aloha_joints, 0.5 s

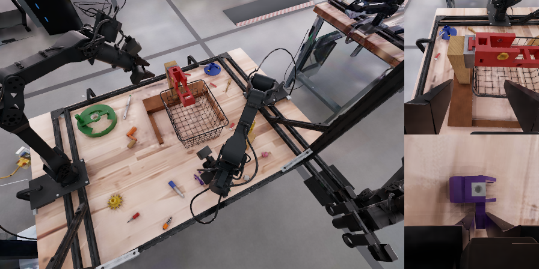R joints 38 138 109 -57 27 23, -227 -37 20, 31 31 -90, 91 17 38, 11. L joints 28 98 94 -42 21 20, 159 16 264, -2 -73 -68, -100 2 0, 61. Camera -445 102 774, 44 -23 -87, -46 -89 1
[0.480, 1.714, 1.634, -0.727, 0.364, 0.345, 0.77, 0.655, 2.406, 1.898, -0.997, 0.468, 0.406, 0.13]

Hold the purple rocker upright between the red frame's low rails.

[0.480, 1.714, 1.634, -0.727, 0.364, 0.345, 0.78, 0.584, 2.185, 1.861, -1.028, 0.790, 0.339, 0.00]
